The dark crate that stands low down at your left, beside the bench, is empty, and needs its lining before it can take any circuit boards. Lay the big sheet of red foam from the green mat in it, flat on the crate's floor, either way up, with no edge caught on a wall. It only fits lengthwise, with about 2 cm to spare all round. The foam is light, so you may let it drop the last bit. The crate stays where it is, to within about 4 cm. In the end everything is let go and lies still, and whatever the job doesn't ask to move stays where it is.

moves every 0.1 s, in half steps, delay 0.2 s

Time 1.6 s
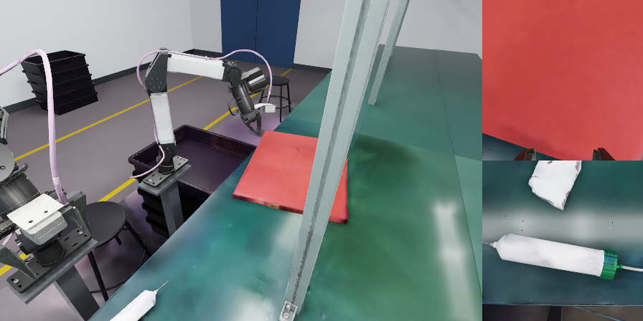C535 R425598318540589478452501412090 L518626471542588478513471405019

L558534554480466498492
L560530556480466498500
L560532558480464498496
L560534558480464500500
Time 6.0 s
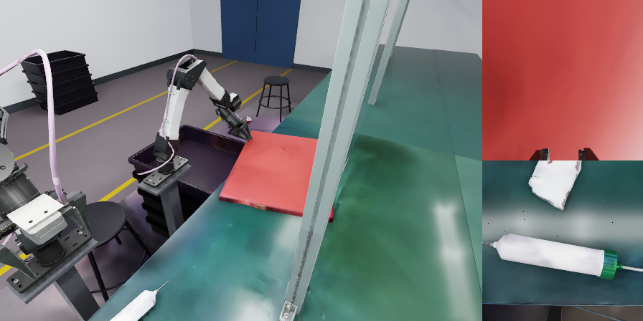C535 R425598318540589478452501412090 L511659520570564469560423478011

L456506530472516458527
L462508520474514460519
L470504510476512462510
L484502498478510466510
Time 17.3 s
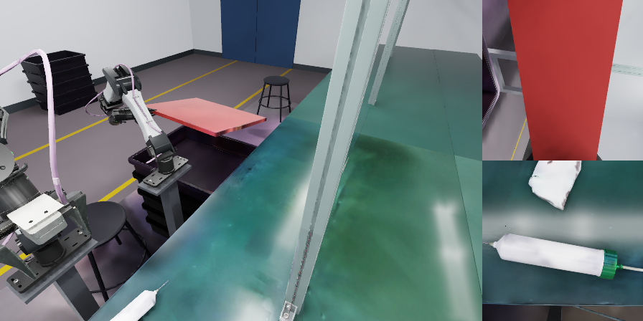C535 R425598318540589478452501412090 L392641555576518562509402518014

L466580470488494514490
L472580478488498514490
L482582482486500512490
L490584484484500508490
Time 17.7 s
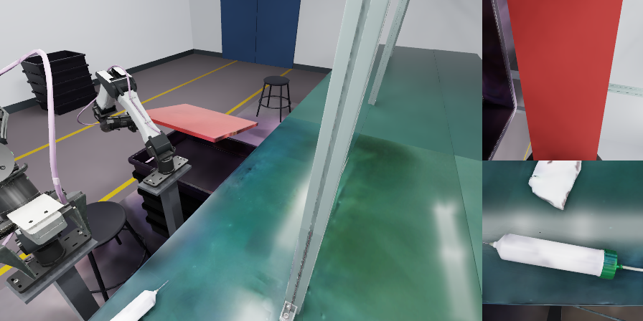C535 R425598318540589478452501412090 L384648550570522568511403520014

L496570486484502506490
L496560488486502506490
L498554490488502506490
L502552490488504504490
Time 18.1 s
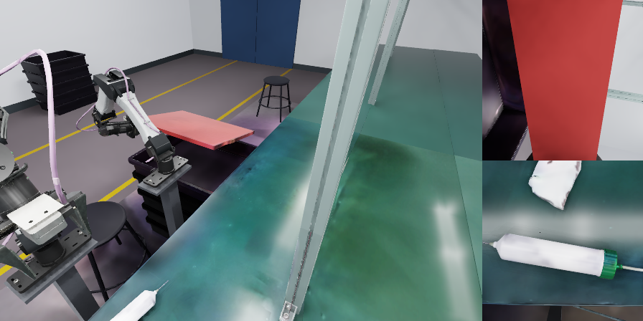C535 R425598318540589478452501412090 L382656549568526569514404522014

L502552490488504504490
L502550490488504502490
L502546490488504504490
L502546488488504504490
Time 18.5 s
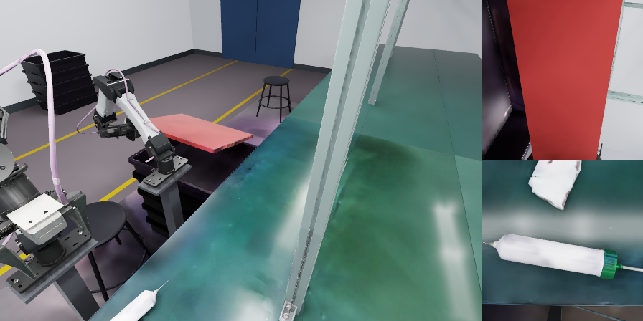C535 R425598318540589478452501412090 L382660548567527569515404523014

L504542488488504504490
L504538488488504502490
L506534488488504500490
L506530490488504500490
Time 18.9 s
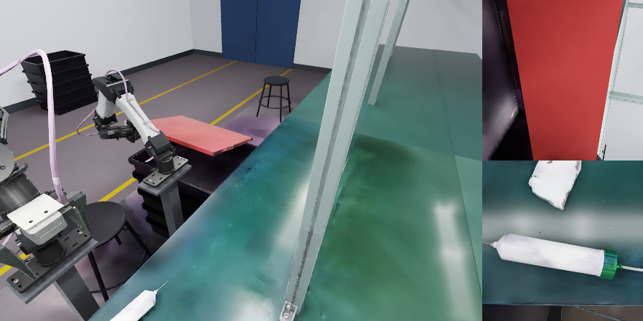C535 R425598318540589478452501412090 L381663548567528569516404524014

L506528490488502502490
L506526490490504502490
L504522492490504502490
L502514494494502500490
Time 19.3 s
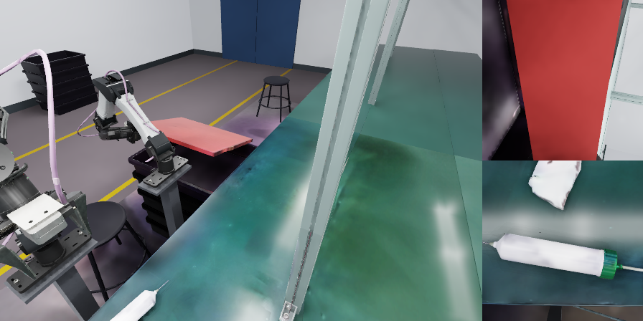C535 R425598318540589478452501412090 L381664548567529569516404525014

L502506498
hold
L498496502
L498496502
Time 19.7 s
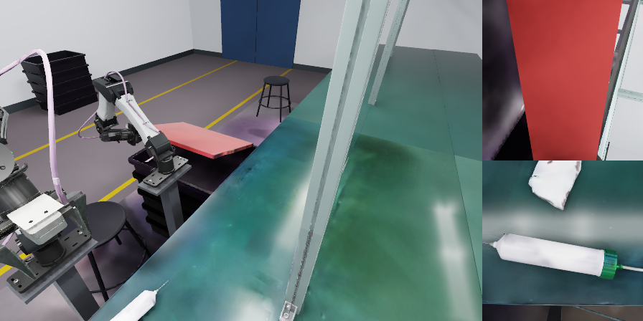C535 R425598318540589478452501412090 L382667547567532566517406529014

L500496502
L500496502
L498496502
L500496502
L500496502
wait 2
L508524504
L516552508498500500490
L516582508
L516602504
L512600504
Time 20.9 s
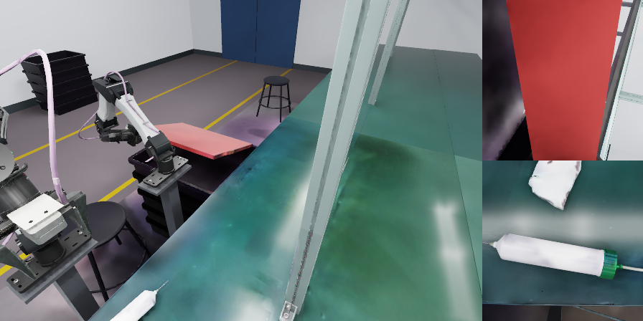C535 R425598318540589478452501412090 L382670547567533567517406530014

L508596504
L504592506504502506490
L500568510506502508490
L500550508506502508490
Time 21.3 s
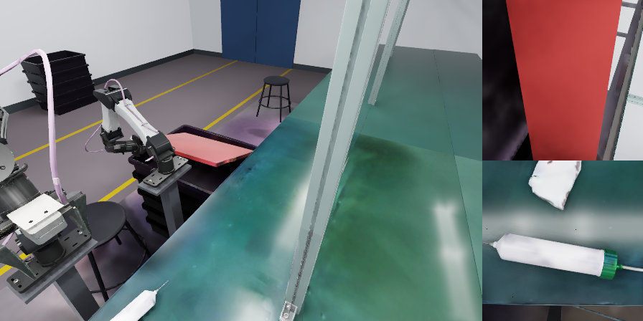C535 R425598318540589478452501412090 L384685546567533566514406532014

L500538508506502506490
L500534508504502506490
L504534506
L508528502
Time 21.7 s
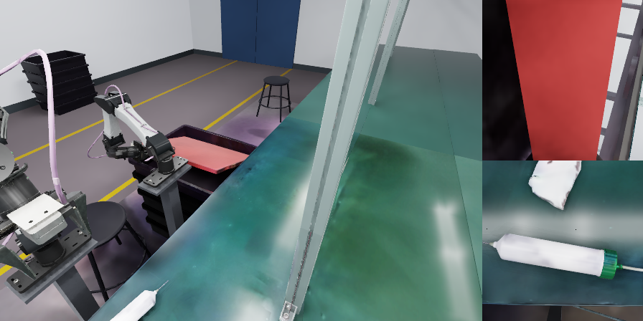C535 R425598318540589478452501412090 L383693547567533567515406531014

L506524504
L508520502496502506521
L512520498490502510520
L510528496480502516533
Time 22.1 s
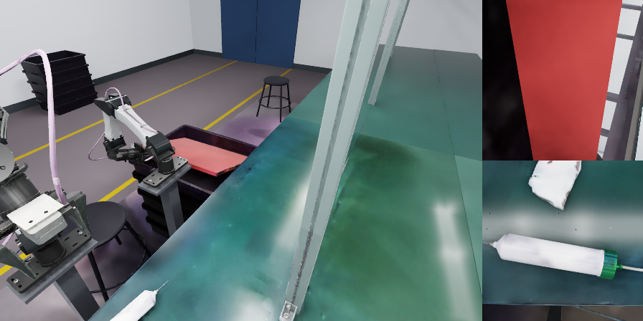C535 R425598318540589478452501412090 L383696547566533567515406531016

L506534494472504524517
L494530504468506534521
L488526512464506538512
L484526510462506540507
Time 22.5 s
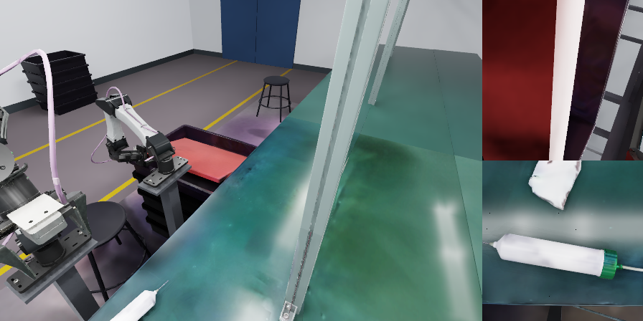C535 R425598318540589478452501412090 L386699545566539564514410541052

L480530504460506542500
L470516492466504536500
L460498482474502532500
L450456468484502526516
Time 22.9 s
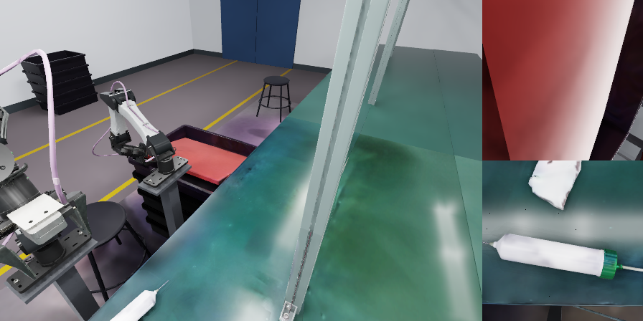C535 R425598318540589478452501412090 L386702546563557553525421556062

L444422458490502522516
L452392454494504518521
L470382456496506516513
L494422466496508512507
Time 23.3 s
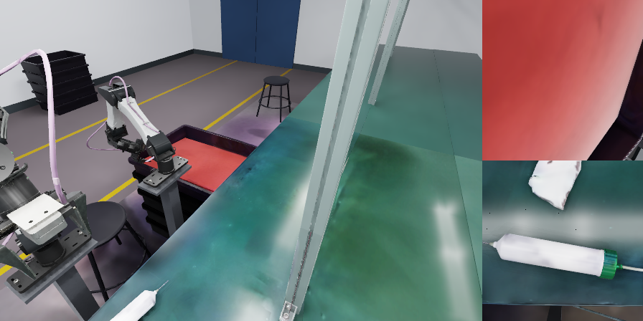C535 R425598318540589478452501412090 L380694543558565550529427562080

L506466474494510510500
L506504478492508508500
L502514480492508510500
L498516484494508512500
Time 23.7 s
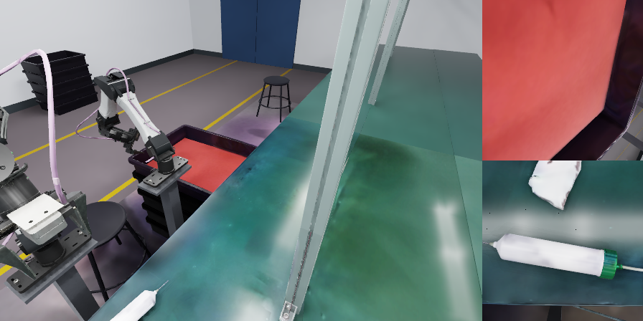C535 R425598318540589478452501412090 L378680541557565550530427561089

L496516484496508512500
L496512488498506512500
L494508494498504510500
L492504500500502508500
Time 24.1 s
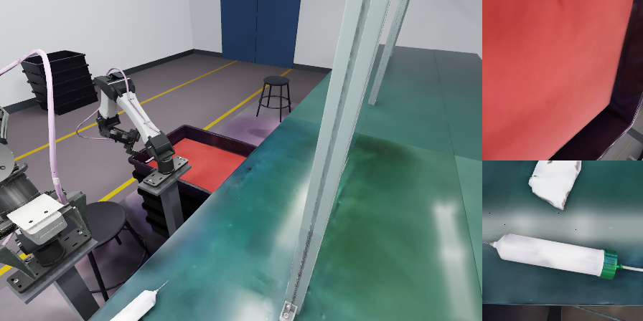C535 R425598318540589478452501412090 L379681539557566548531428562089

L490498506502500506500
L492496506
L494494506
L496494506
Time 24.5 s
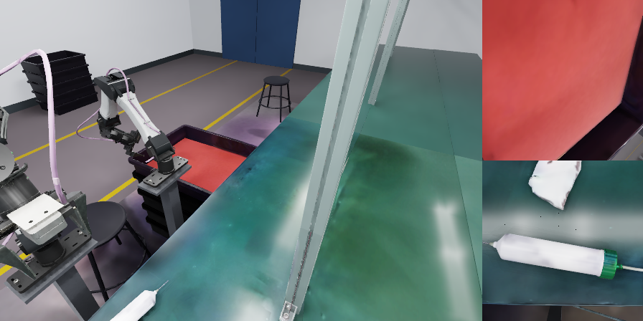C535 R425598318540589478452501412090 L379683538556569545535430563089

L496494504
L498494504
L498496502
hold
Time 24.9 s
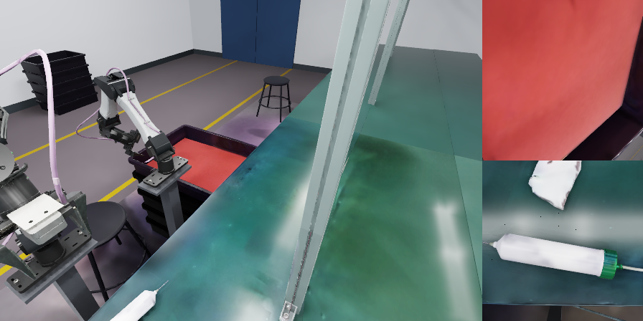C535 R425598318540589478452501412090 L378683538555569546536430562089

hold
hold
hold
hold
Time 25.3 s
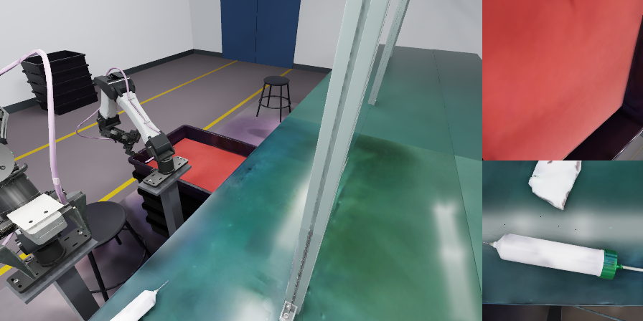C535 R425598318540589478452501412090 L378682538555569546536430562089

hold
hold
hold
hold
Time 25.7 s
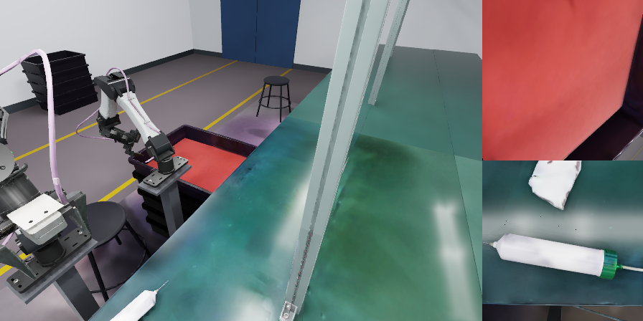C535 R425598318540589478452501412090 L378682538555569546536430562089

hold
hold
hold
hold
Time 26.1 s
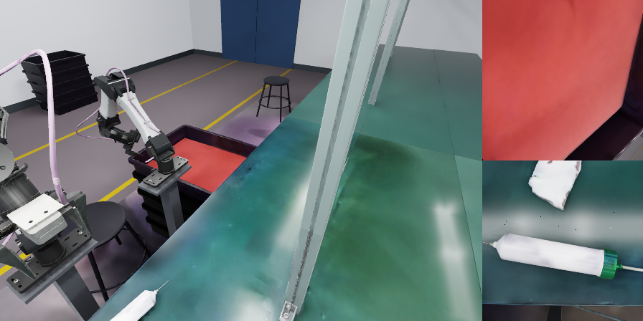C535 R425598318540589478452501412090 L378682538555569546536430562089

done
